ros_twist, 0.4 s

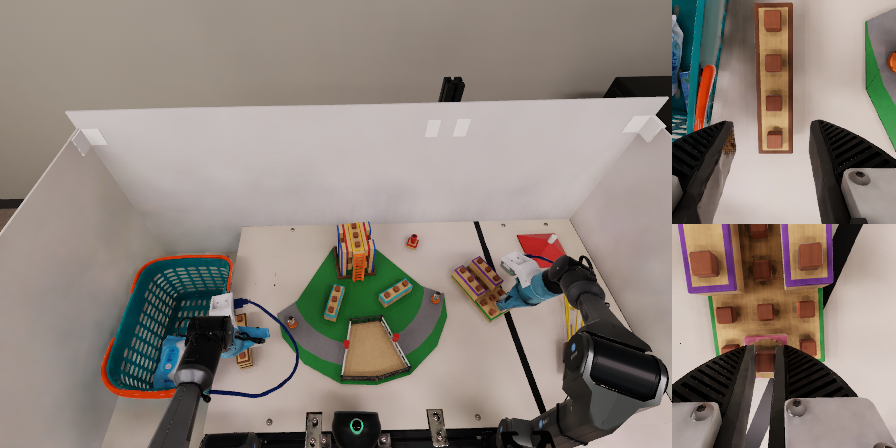R 325 -373 59, 23 11 -97, 41 -91 0, 13. L 213 306 91, 25 6 -97, 21 -98 0, 49. Camera -80 70 905, 63 0 -78, -2 -100 -1

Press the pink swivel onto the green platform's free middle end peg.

right_twist: {linear: {x: -0.005, y: 0.004, z: -0.001}, angular: {x: 0.00, y: -0.03, z: 0.00}}
right_gripper: {position: 0.000}
left_twist: {linear: {x: 0.000, y: 0.000, z: 0.000}, angular: {x: 0.00, y: 0.00, z: 0.00}}
left_gripper: {position: 0.050}
